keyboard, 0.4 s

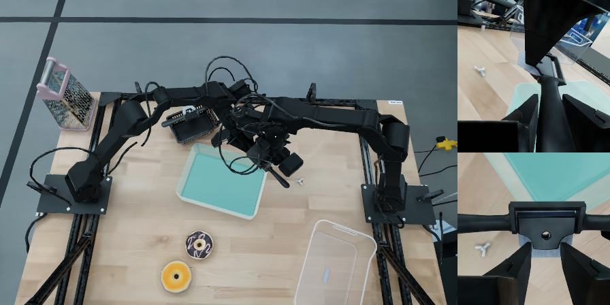R 128 909 396, -1 100 -3, -65 1 76, 22. L 73 926 426, 56 20 -81, -71 -40 -59, 18. Camera 1029, 1 91 41, 100 -1 0

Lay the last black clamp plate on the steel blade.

R> r1 l1 z13 L> x18
